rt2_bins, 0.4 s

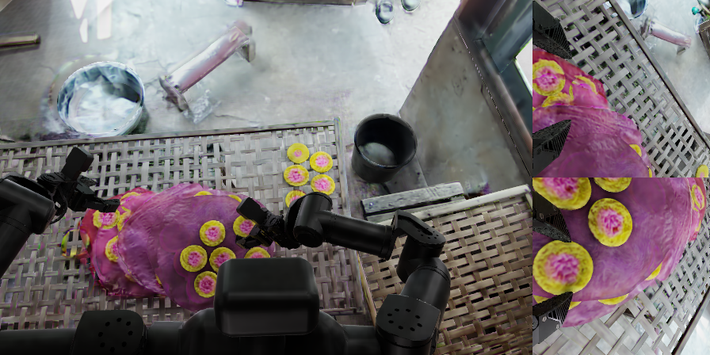R 347 74 26, 27 49 -83, 84 -54 -4, 73. L 410 461 160, 34 -24 -91, -57 -82 0, 87. Camera 31 -18 1283, 36 2 -93, 1 -100 -2

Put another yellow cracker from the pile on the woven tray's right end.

0 128 128 137 128 128 128 71 128 128 128 128 128 128 19
